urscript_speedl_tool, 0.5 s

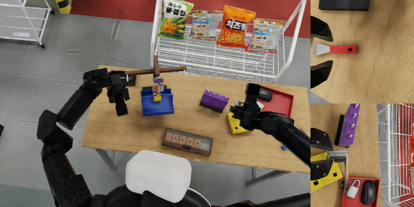R 399 1185 482, 10 87 48, 98 -1 -18, 21. L -156 1264 557, -3 99 14, -98 0 -22, 47. Camera 1328, 1 92 39, 100 -2 0

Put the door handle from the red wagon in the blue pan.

speedl(in_tool([-0.039, -0.270, -0.071, 0.10, -0.04, -0.15]), a=5) # right
rq_move(255) # right
speedl(in_tool([0.000, 0.000, 0.000, 0.00, 0.00, 0.00]), a=5) # left
rq_move(125) # left
